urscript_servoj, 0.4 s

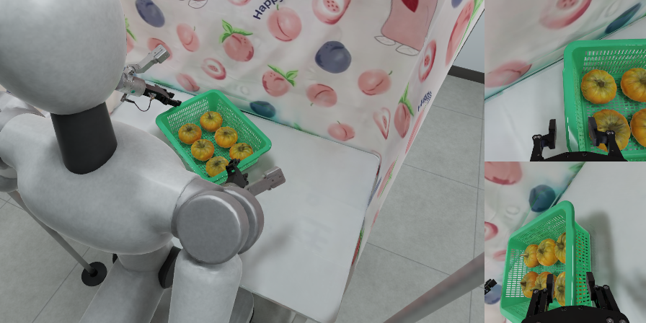R joints -45 6 -18 -133 53 11 -25, 325 -103 132, 85 21 -48, -27 -62 -74, 43. L joints -9 35 9 -105 -22 58 -25, 494 225 143, 61 -37 -70, -49 -87 4, 43. Camera -207 -351 960, 54 25 -80, 41 -91 0
servoj([-0.7853, 0.0985, -0.3118, -2.3175, 0.9182, 0.1932, -0.4291]) # right
rq_move(100) # right
servoj([-0.1562, 0.6144, 0.1534, -1.8249, -0.3835, 1.0176, -0.4443]) # left
rq_move(99) # left

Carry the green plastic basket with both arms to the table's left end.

servoj([-0.7362, 0.0924, -0.3027, -2.3176, 0.9515, 0.2618, -0.4965]) # right
rq_move(98) # right
servoj([-0.1729, 0.6074, 0.1795, -1.7918, -0.3807, 1.0064, -0.4369]) # left
rq_move(96) # left
